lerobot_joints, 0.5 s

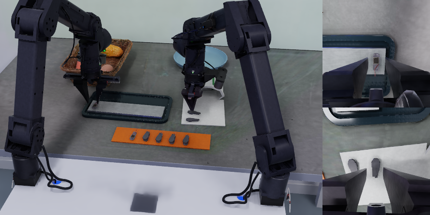R joints 30 129 98 -61 3 126, 364 -88 34, -2 0 -100, 100 -9 -2, 26. L joints -14 109 76 -55 0 -11, 339 219 44, -1 1 -100, 4 100 1, 26. Camera -820 -138 761, 84 11 -53, 12 -99 0
{"right_j1.pos": 30.0, "right_j2.pos": 129.3, "right_j3.pos": 98.3, "right_j4.pos": -61.0, "right_j5.pos": 3.1, "right_j6.pos": 125.9, "right_grip.pos": 29, "left_j1.pos": -14.0, "left_j2.pos": 109.1, "left_j3.pos": 76.0, "left_j4.pos": -55.1, "left_j5.pos": -0.2, "left_j6.pos": -11.5, "left_grip.pos": 30}

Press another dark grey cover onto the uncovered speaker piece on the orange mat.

{"right_j1.pos": 30.0, "right_j2.pos": 129.3, "right_j3.pos": 98.3, "right_j4.pos": -61.0, "right_j5.pos": 3.1, "right_j6.pos": 125.9, "right_grip.pos": 31, "left_j1.pos": -13.3, "left_j2.pos": 110.4, "left_j3.pos": 76.0, "left_j4.pos": -53.9, "left_j5.pos": 0.4, "left_j6.pos": -10.0, "left_grip.pos": 31}
